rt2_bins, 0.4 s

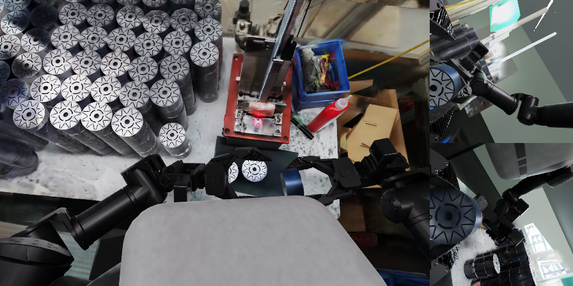R 257 -149 176, -31 95 -6, 91 28 -32, 75. L 251 -104 227, 7 -98 21, -87 -16 -47, 92. Camera 147 20 849, 26 5 -96, 18 -98 0

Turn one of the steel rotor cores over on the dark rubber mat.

0 126 130 136 142 140 121 96 127 121 122 127 126 125 0
